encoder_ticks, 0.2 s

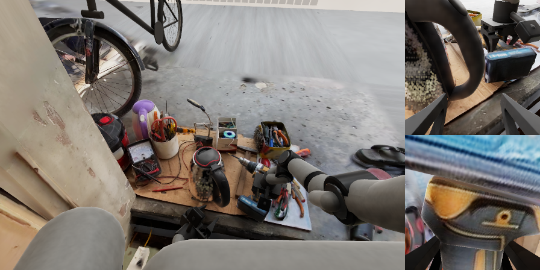R joints -20 3 -7 -39 -133 -51 -23, 478 -169 49, 3 8 -100, 35 93 9, 50. L joints 36 29 -14 -97 -6 -29 -21, 357 46 135, 71 -67 -22, -69 -72 -6, 56. Torso joints 238. Base. Camera 67 62 817, 70 2 -71, 1 -100 -1
1823,2081,1974,1603,531,1464,1788,50,2461,2373,1890,944,1980,1723,1808,56,238,0,0,2048

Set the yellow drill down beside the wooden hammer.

1827,2074,1985,1598,520,1459,1789,11,2464,2378,1890,935,1982,1728,1809,56,234,0,0,2048
